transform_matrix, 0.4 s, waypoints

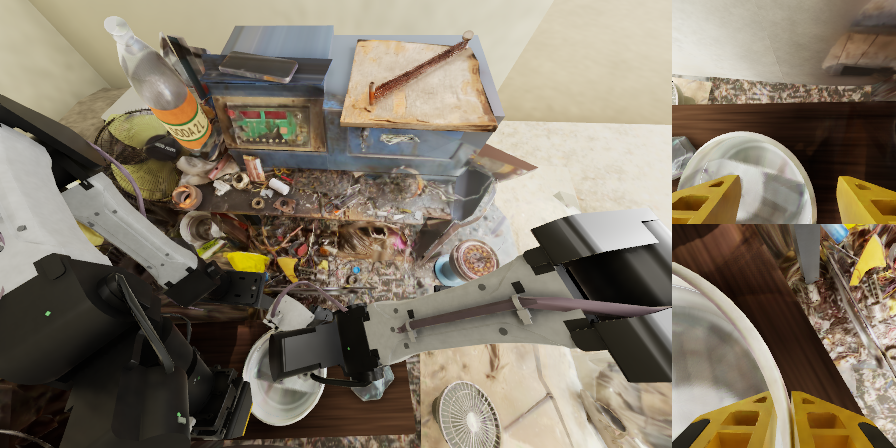R -83 92 47, 6 49 -87, 91 -38 -16, 6. L -207 169 188, -55 -14 -83, -11 99 -10, 48. Camera -81 -2 586, 43 7 -90, 8 -100 -4
right matrix: 0.411 0.910 0.058 -0.083 0.780 -0.384 0.494 0.092 0.472 -0.158 -0.867 0.047; gripper: 0.006
left matrix: -0.830 -0.114 -0.546 -0.207 -0.042 0.989 -0.143 0.169 0.556 -0.096 -0.825 0.188; gripper: 0.048

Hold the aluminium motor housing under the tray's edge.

right matrix: 0.208 0.978 -0.031 -0.107 0.869 -0.170 0.464 0.103 0.449 -0.123 -0.885 0.014; gripper: 0.000
left matrix: -0.824 0.038 -0.565 -0.233 0.100 0.992 -0.080 0.175 0.557 -0.123 -0.821 0.166; gripper: 0.047
